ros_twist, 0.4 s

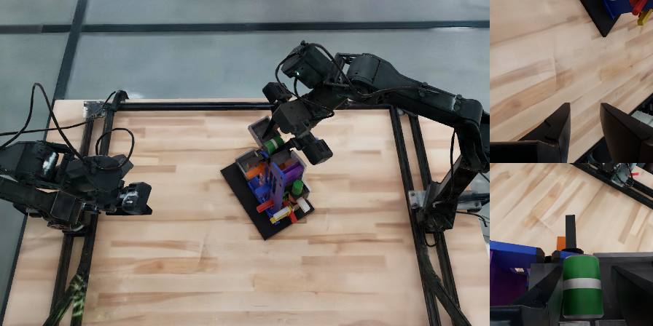R 87 -39 300, -26 65 -71, 85 51 16, 35. L -35 237 221, -9 -59 -80, -21 -78 59, 22. Camera -310 11 1041, 43 1 -90, 0 -100 -1

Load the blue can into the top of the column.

right_twist: {linear: {x: -0.012, y: -0.006, z: 0.073}, angular: {x: 0.00, y: 0.00, z: 0.00}}
right_gripper: {position: 0.035}
left_twist: {linear: {x: 0.000, y: 0.000, z: 0.000}, angular: {x: 0.00, y: 0.00, z: 0.00}}
left_gripper: {position: 0.021}
